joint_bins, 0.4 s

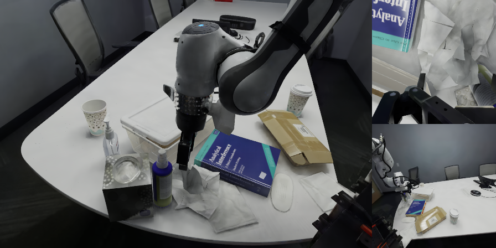R joints -3 45 24 -114 -40 152 10, 538 247 121, 3 1 -100, -64 77 -1, 85. Camera 170 568 589, 62 -52 -59, -62 -78 5

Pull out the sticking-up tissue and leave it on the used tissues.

114 107 142 118 145 117 113 245
